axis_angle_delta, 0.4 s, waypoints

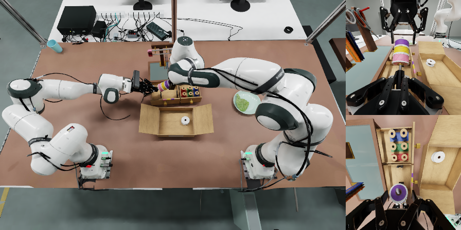R 434 37 194, 0 21 -98, -100 -5 -1, 76. L 434 136 127, 7 -90 -43, -100 -8 0, 18. Camera -110 8 1027, 37 1 -93, 0 -100 -1

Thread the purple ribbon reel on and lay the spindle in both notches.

right position: -0.3 -2.6 5.5; rotation: 0.98 0.12 -0.17 2.0; gripper: 7.6
left position: -0.2 -0.2 0.0; rotation: 0.94 0.33 0.00 1.4; gripper: 0.0
